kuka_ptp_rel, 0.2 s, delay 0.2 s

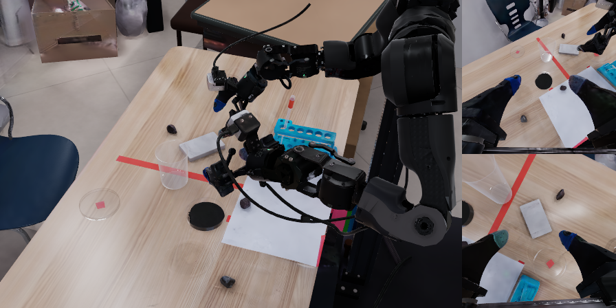R joints 22 13 -18 64 14 14 -43, 392 -98 84, 55 27 -79, 44 -90 0, 93. L joints 17 -38 4 114 -28 -13 29, 299 152 199, 76 -38 -53, -50 -86 -10, 87. Camera 77 856 912, 21 -70 -68, -96 -29 1

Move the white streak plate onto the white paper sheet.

R: PTP_REL {A1 1.74, A2 -0.89, A3 -0.30, A4 -3.53, A5 -0.51, A6 -0.39, A7 0.93}
L: PTP_REL {A1 -0.63, A2 -0.10, A3 -0.02, A4 -0.72, A5 -0.33, A6 -0.23, A7 -0.06}
L: GRIP(86.3)
